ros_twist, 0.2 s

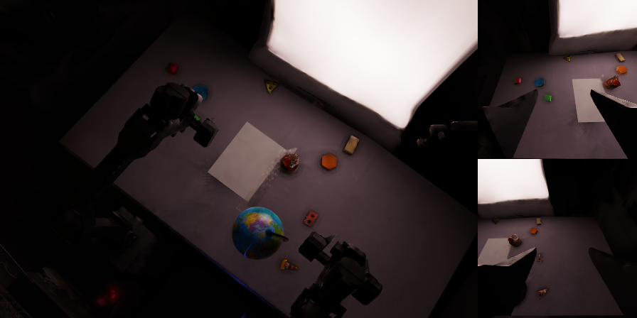R 346 -247 284, 77 0 -64, 1 -100 1, 86. L 389 268 251, 68 4 -73, 3 -100 -3, 86. Camera 118 -104 1297, 22 18 -96, 65 -76 0

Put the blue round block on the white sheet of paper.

right_twist: {linear: {x: 0.000, y: 0.000, z: 0.000}, angular: {x: 0.00, y: 0.00, z: 0.00}}
right_gripper: {position: 0.086}
left_twist: {linear: {x: 0.168, y: 0.114, z: -0.162}, angular: {x: -0.07, y: 0.47, z: 0.24}}
left_gripper: {position: 0.086}
